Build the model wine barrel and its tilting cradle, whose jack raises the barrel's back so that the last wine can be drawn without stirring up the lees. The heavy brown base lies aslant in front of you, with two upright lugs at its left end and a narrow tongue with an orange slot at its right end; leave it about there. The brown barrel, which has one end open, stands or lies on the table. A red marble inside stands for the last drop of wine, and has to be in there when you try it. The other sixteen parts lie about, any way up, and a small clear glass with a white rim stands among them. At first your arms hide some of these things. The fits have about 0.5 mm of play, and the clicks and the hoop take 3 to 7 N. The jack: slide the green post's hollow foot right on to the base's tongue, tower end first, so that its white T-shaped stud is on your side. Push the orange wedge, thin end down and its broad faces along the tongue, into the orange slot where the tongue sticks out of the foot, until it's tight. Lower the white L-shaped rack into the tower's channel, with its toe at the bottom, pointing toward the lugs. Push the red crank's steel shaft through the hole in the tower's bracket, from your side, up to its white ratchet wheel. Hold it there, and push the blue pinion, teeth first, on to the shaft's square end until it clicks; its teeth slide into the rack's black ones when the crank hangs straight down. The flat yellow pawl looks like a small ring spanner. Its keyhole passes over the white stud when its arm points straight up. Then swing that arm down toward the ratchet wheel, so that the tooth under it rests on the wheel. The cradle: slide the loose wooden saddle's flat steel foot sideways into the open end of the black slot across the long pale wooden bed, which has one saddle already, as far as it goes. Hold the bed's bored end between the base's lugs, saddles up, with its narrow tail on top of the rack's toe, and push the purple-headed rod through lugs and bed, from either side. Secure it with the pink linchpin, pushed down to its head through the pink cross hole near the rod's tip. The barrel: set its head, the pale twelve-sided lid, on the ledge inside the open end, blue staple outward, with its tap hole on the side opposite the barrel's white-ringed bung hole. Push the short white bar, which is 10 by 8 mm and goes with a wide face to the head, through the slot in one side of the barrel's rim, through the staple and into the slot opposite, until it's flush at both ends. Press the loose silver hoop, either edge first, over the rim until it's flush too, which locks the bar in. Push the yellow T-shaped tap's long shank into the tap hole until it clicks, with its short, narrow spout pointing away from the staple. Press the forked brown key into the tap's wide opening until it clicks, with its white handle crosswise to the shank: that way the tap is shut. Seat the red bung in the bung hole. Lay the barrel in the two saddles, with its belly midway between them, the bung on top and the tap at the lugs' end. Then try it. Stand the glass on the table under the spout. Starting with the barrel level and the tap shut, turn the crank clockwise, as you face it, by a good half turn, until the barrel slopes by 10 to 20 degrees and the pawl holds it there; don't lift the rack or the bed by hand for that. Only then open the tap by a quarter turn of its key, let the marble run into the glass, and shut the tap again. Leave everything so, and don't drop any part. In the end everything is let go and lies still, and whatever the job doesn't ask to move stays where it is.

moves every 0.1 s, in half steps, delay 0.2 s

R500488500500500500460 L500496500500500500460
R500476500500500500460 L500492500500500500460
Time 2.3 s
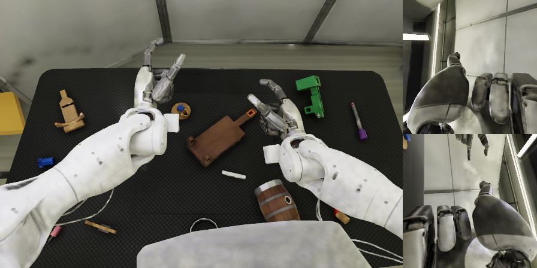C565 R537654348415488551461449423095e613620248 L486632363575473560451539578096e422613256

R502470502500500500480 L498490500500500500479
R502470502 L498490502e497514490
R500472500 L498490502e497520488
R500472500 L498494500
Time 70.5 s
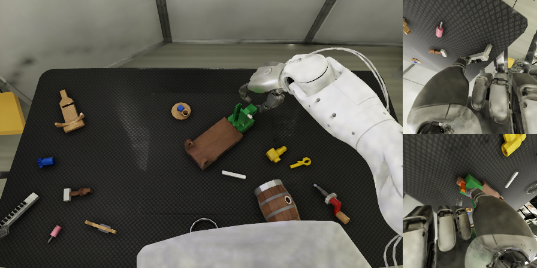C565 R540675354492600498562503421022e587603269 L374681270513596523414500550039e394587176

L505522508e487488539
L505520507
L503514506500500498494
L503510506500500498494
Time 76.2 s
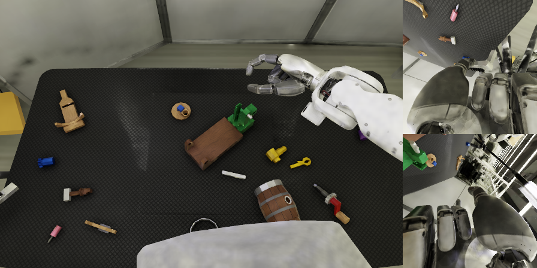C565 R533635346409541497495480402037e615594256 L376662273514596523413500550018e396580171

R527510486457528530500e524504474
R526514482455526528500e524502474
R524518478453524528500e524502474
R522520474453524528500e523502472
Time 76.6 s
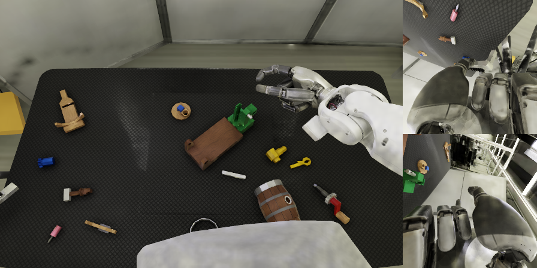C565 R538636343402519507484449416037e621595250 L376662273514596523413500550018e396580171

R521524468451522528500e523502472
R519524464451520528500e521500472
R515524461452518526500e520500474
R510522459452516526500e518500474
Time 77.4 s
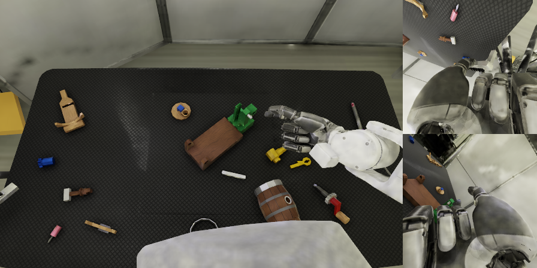C565 R544645328406493532500403478037e629595239 L376662273514596523413500550018e396580171

R496508451458508522500e512500477
R494504453462506523500e512500477
R492502455464506523500e510500479
R492500457466504521500e510498481
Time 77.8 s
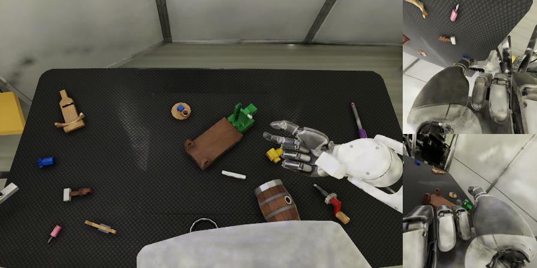C565 R543647317410488541518402510037e632595234 L376662273514596523413500550018e396580171

R494496459468504519500e510498481
R493494463470504517500e508498483
R493494467475502516500e505500484
R492494473479502514500e505500488
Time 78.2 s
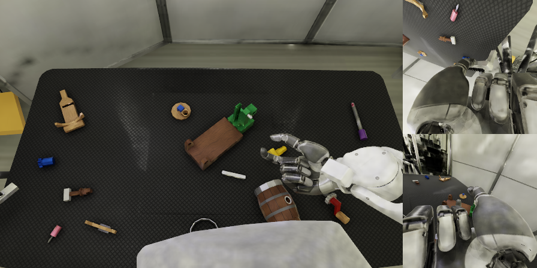C565 R541647309413485547532410530037e634595230 L376662273514596523413500550018e396580171

R494494477483502513500e505500490
R496496482487500509500e503498492
R497496488489500507500e503500494
R499498494494500503500e502500496
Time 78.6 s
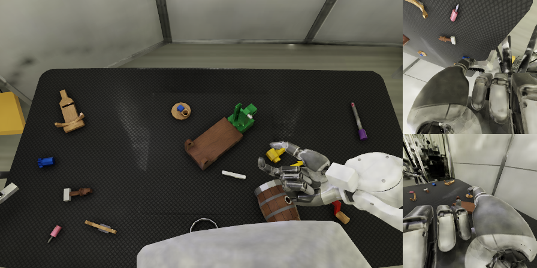C565 R540645303416483551542421544037e635595227 L376662273514596523413500550018e396580171

Re500500498
hold
hold
hold
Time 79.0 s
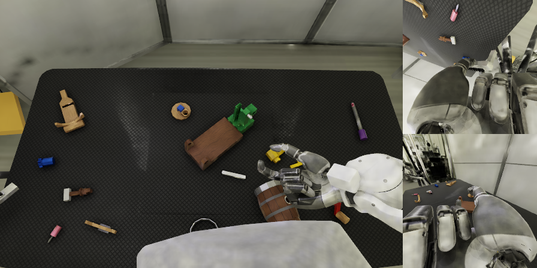C565 R539645301416483552545424547037e635595227 L376662273514596523413500550018e396580172

hold
L503498508500504502490e497500506
L511494531503512506490e490500519
L526486565509524511490e482500541
L546480594515534515490e477500560
L572478617519546518490e473504578
L603478630523556518490e476508594
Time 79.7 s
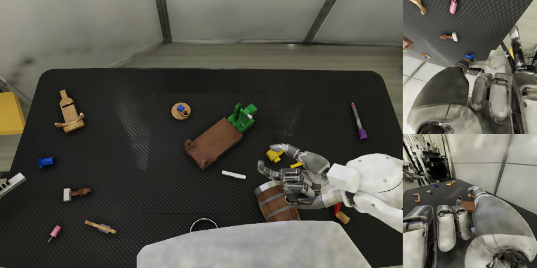C565 R539645301416483552545424548037e635595227 L379661280511596525418495558018e395580175

L639476635527562516490e481514607
L673478630529568513490e488522615
L703478616531572509490e499530622
L729480592534576505490e511538621
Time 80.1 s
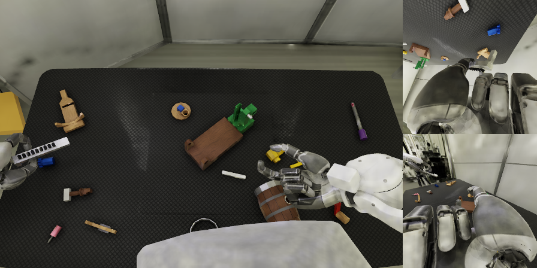C565 R539645301416483552545424548037e635595227 L404655310512591539454470584018e390582198

L745480564534576501490e524544621
L748476536534574497490e534546613
L742474507533570493490e543550602
L726472482531564491490e548550591
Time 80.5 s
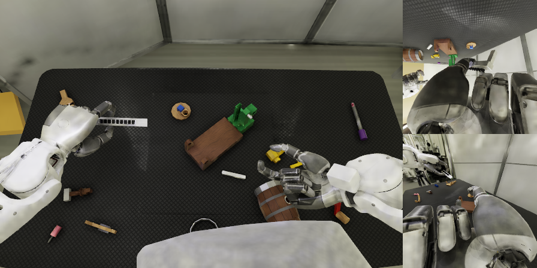C565 R539645301416483552545424548037e635595227 L446651327530582548498450587018e391589220

L702470464529558489490e552548575
L668472457525550488490e549544561
L634476456521538490490e544536546
L596480462517528491490e533526533
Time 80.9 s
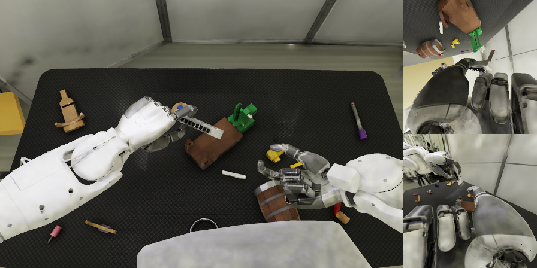C565 R539645301416483552545424548037e635595227 L498644323560567544534429561018e402600240

L554486477508516495490e521514518
L521494492502506498490e507506507
L504498498
hold
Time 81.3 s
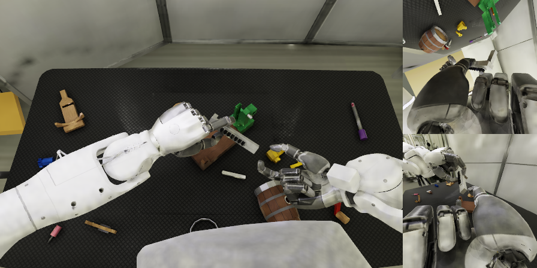C565 R539645301416483552545424548037e635595227 L515641317571560538540422548018e408605247

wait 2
R494498503
R487498507500500502500
R487498509
R492500505
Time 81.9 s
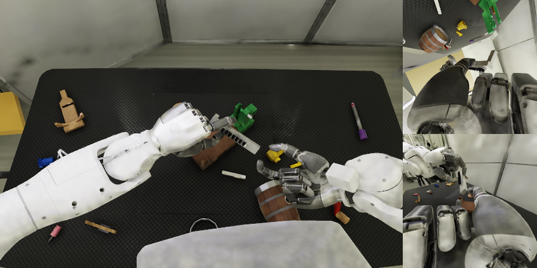C565 R538645302416483552545424548037e635595227 L515640316571560538540422548018e408605247

R492500505
R489500507500500502500
R489500507
R492498505
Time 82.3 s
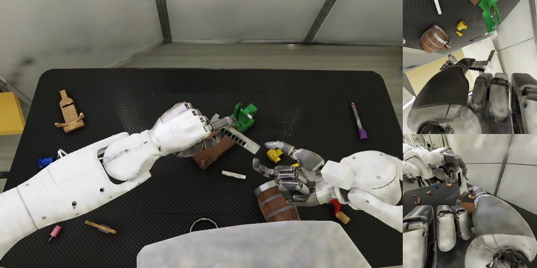C565 R537644303416483552545425548037e634595229 L515640316571560538540422548018e408605247

R492498505502502502500
R496500504
R496500504500500500494
R493498505500500500494e495490512
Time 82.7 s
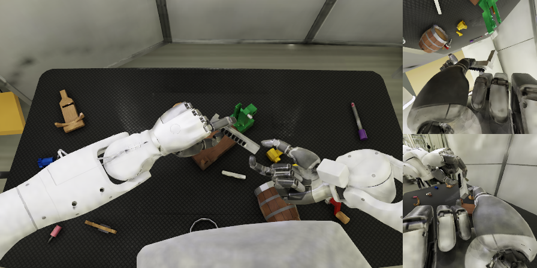C565 R535644304417481552546425547037e633596231 L515640316571560538540422548018e408605247

R493498505e495490514
R493498505
R493498505
R496498504
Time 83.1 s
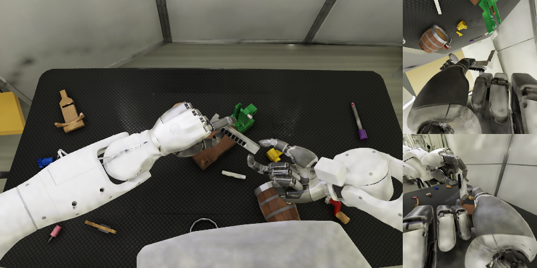C565 R533644305417481552546425547034e633595233 L515640316571560538540422548018e408605247

R498498504
R495500506
R495500506
R498500502500500500491
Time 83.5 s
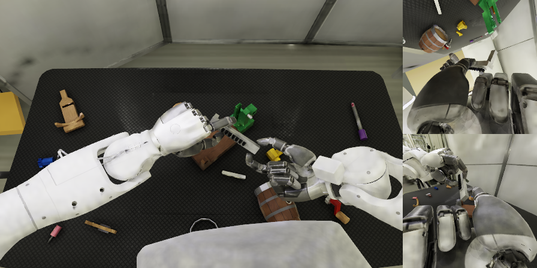C565 R533644305417481552546425547034e632595234 L515640316571560538540422548018e408605247

R500502502500500500491
R500502502500500500490
R500502502500500500494
R500500502500500500482
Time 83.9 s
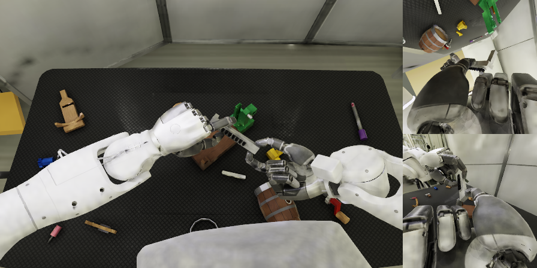C565 R532644306417481552546425547022e632595235 L515640316571560538540422548018e408605247

R500500502500500500484
R500500502500500500485e497490506
R500500502500500500485e497490506
hold
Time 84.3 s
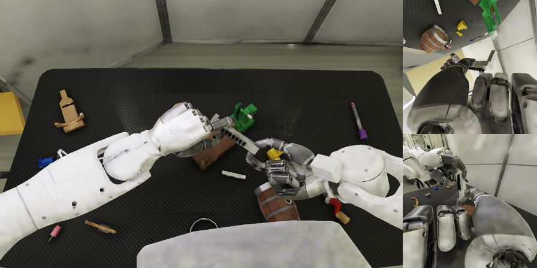C565 R532644306417481552546425547019e632595235 L515640316571560538540422547017e408605247

hold
L500500500500500500514
L500498502500500500507
L500500502500500500513
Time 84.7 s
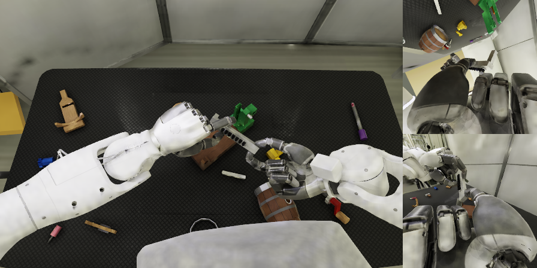C565 R532644306417481552546425547018e631594236 L515640317571560538540422548017e408605247

L498500502500500500508
L496500502500500500505
L494500501
L488494497
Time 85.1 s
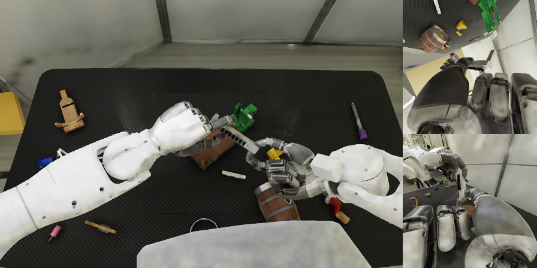C565 R532644306417482552546425547018e631594236 L515640317571559538540422548027e408605247

L483486492
L471478487500500500507
L461472483500500500507
L475436492
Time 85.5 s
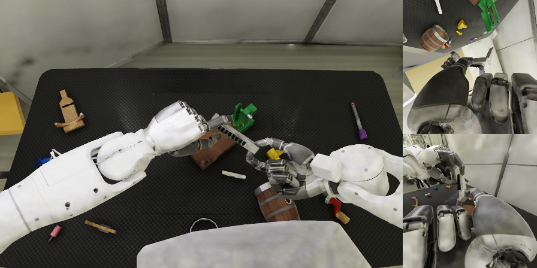C565 R532644306417481552546425547018e631594236 L512638316571559538540422548029e406603245

L492402499
L498438500
L498486500
hold
